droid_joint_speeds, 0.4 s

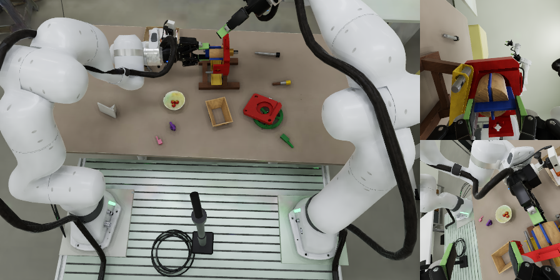R joints 38 8 -22 -98 56 90 -54, 477 -35 310, -37 73 -58, 74 -15 -65, 76. L joints -2 21 -15 -123 -104 106 58, 535 12 144, 8 -100 1, 0 1 100, 60. Camera -204 -17 1076, 38 0 -92, 4 -100 1

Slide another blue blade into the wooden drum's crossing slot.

[0.00, 0.00, 0.00, 0.00, 0.00, 0.00, 0.00, 0.13, -0.01, 0.00, -0.01, 0.01, -0.01, 0.01, 0.00, 0.78]
